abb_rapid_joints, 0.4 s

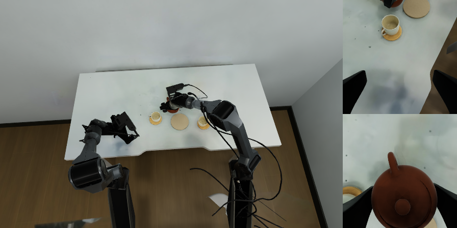R joints 53 127 -88 -23 36 42, 391 9 47, 37 10 -92, 25 -97 0, 88. L joints 24 71 -29 -45 50 98, 223 235 136, 31 -49 -82, -86 -52 -2, 100. Camera -186 48 1072, 45 -3 -89, -7 -100 -1
T_ROB_R: MoveAbsJ [52.9,127.1,-88.5,-23.3,36.2,41.9], vmax, fine, tool0;
T_ROB_R: g_MoveTo 87.9;
T_ROB_L: MoveAbsJ [23.7,70.9,-28.9,-44.8,50.4,98.3], vmax, fine, tool0;
T_ROB_L: g_MoveTo 99.8;

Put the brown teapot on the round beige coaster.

T_ROB_R: MoveAbsJ [58.5,112.6,-62.2,-39.2,26.3,63.7], vmax, fine, tool0;
T_ROB_R: g_MoveTo 77.0;
